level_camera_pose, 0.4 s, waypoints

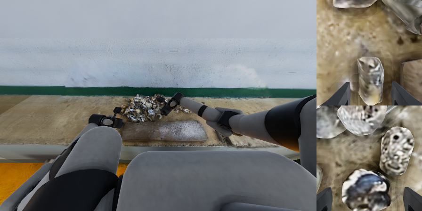R 50 587 495, -34 90 26, 61 0 79, 63. L -291 589 378, 9 87 48, 98 -1 -18, 35. Base. Camera 612, 0 72 70, 100 0 0
R513647374466590526561500579063 L427647344509587548598499482035 B500500500

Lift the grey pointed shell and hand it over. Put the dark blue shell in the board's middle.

R513649374466590526561500579023 L427649345509587549598500482000
